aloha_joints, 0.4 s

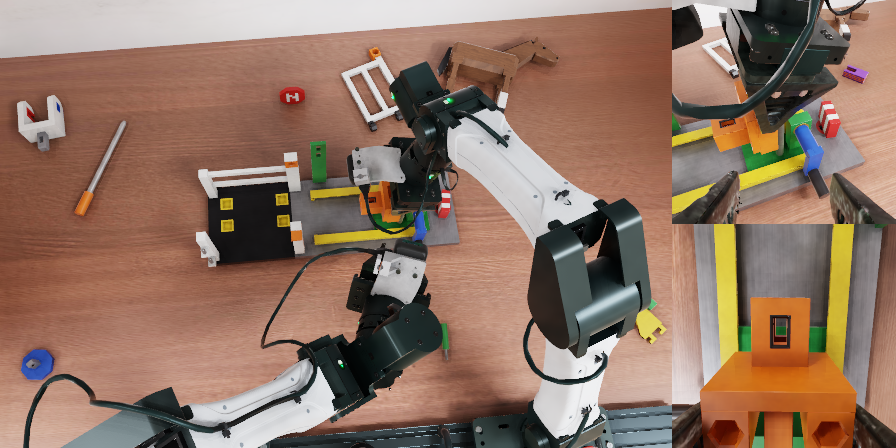R joints 19 118 94 -61 -14 -71, 378 -69 99, 0 25 -97, 100 2 0, 58. L joints -66 87 37 18 -41 -22, 258 -52 160, 86 -32 -40, -34 -94 0, 40. Camera 49 61 910, 33 -4 -94, -8 -100 1
[-1.154, 1.514, 0.647, 0.319, -0.722, -0.377, 0.42, 0.335, 2.068, 1.649, -1.058, -0.243, -1.233, 0.60]

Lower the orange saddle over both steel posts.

[-1.154, 1.514, 0.647, 0.319, -0.722, -0.377, 0.41, 0.332, 2.077, 1.589, -0.980, -0.255, -1.235, 0.46]
